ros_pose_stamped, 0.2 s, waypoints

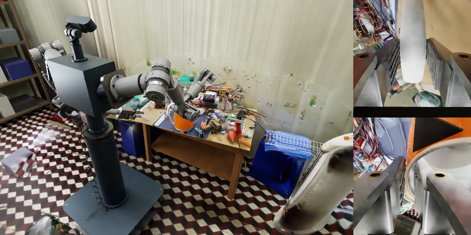R 580 -183 209, 19 49 -85, -91 -23 -33, 8. L 435 149 53, 85 -28 -43, -27 47 -84, 27. Camera -555 -860 910, 70 47 -54, 56 -83 0
right_pose: {position: {x: 0.5801, y: -0.1829, z: 0.2088}, orientation: {x: -0.780, y: 0.563, z: 0.069, w: 0.264}}
right_gripper: {position: 0.0077}
left_pose: {position: {x: 0.4347, y: 0.1486, z: 0.0528}, orientation: {x: -0.360, y: 0.766, z: -0.366, w: 0.386}}
left_gripper: {position: 0.0270}

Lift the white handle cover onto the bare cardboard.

right_pose: {position: {x: 0.5824, y: -0.1879, z: 0.2086}, orientation: {x: -0.779, y: 0.566, z: 0.064, w: 0.262}}
right_gripper: {position: 0.0000}
left_pose: {position: {x: 0.4351, y: 0.1480, z: 0.0528}, orientation: {x: -0.360, y: 0.767, z: -0.367, w: 0.385}}
left_gripper: {position: 0.0448}
